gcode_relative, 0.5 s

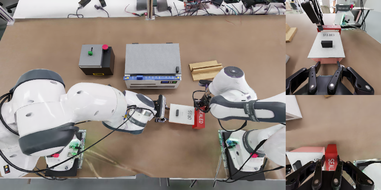R 180 -291 91, -20 4 -98, -14 -99 -1, 44. L 164 -99 33, -10 -72 -69, -99 15 -1, 60. Camera -14 35 938, 32 2 -95, 0 -100 -2

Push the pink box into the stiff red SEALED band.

T1 G91 G1 X0.0 Y0.0 Z0.0 A0.0 B0.0 C0.0 S4.4
T2 G91 G1 X-3.8 Y-22.5 Z1.8 A0.0 B0.0 C0.0 S59.6
